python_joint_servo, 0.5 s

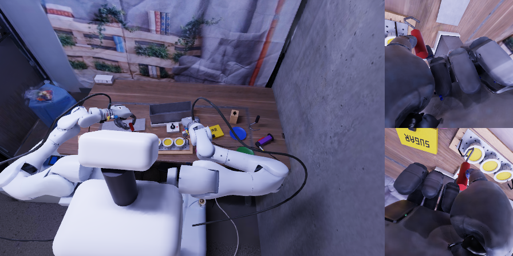R joints -35 -75 -47 -164 -41 -58 48, 402 -105 204, 7 8 -99, -100 3 -7, 17, tips -46 -151 237, -44 -175 237, -19 -135 144, 4 -133 147, 21 -137 140. L joints 75 66 -14 -128 25 -15 -37, 425 214 189, 6 7 -100, 95 -32 4, 15, tips -77 155 214, -79 181 216, -35 142 114, -14 141 109, 7 145 107. Camera -238 -211 1100, 60 6 -80, 10 -100 0
right.servo_j([-0.604, -1.307, -0.819, -2.860, -0.707, -1.020, 0.840])
right.gripper.move(0.017)
right.move_thumb(-0.046, -0.151, 0.237)
right.move_index(-0.044, -0.175, 0.237)
right.move_middle(-0.019, -0.135, 0.144)
right.move_ring(0.004, -0.133, 0.147)
right.move_little(0.021, -0.137, 0.140)
left.servo_j([1.316, 1.143, -0.246, -2.232, 0.442, -0.256, -0.639])
left.gripper.move(0.015)
left.move_thumb(-0.077, 0.155, 0.214)
left.move_index(-0.079, 0.181, 0.216)
left.move_middle(-0.035, 0.142, 0.114)
left.move_ring(-0.014, 0.141, 0.109)
left.move_little(0.007, 0.145, 0.107)

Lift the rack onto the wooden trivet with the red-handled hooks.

right.servo_j([-0.671, -1.283, -0.743, -2.849, -0.735, -0.992, 0.874])
right.gripper.move(0.008)
right.move_index(-0.045, -0.176, 0.237)
left.servo_j([1.051, 1.201, -0.049, -1.705, 0.456, -0.627, -0.467])
left.gripper.move(0.009)
left.move_thumb(-0.077, 0.154, 0.214)
